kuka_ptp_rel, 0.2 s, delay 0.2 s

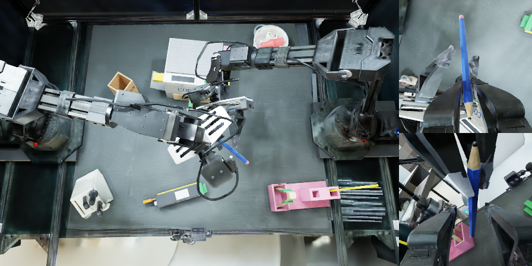R joints -18 23 10 74 102 -85, -89 -75 214, -99 -3 -12, 5 76 -65, 35. L joints -14 17 -21 12 71 41, -76 -45 250, 9 -42 -90, -51 76 -40, 10. Camera -236 -4 906, 25 0 -97, -1 -100 0

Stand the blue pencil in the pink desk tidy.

R: PTP_REL {A1 0.01, A2 0.02, A3 0.04, A4 -0.01, A5 -0.01, A6 -0.06}
R: GRIP(34.5)
L: GRIP(0.0)
